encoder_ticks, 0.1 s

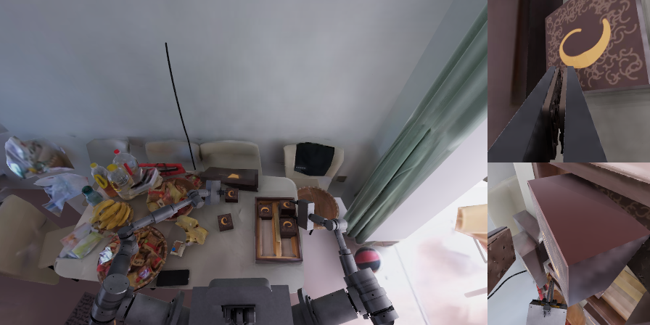R joints 100 -88 -79 -97 49 58 85, 552 -303 103, 67 43 -60, -68 3 -73, 78. L joints 33 78 -33 -62 -64 27 56, 707 107 70, 49 -56 -66, -77 7 -64, 1. Camera -129 -16 1303, 66 0 -75, -2 -100 -1
3182,1048,1155,942,2605,2703,3011,78,2422,2935,1670,1344,1322,2354,2683,1

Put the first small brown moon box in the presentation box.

3167,1048,1156,923,2604,2714,3020,78,2418,2935,1670,1345,1318,2359,2683,2
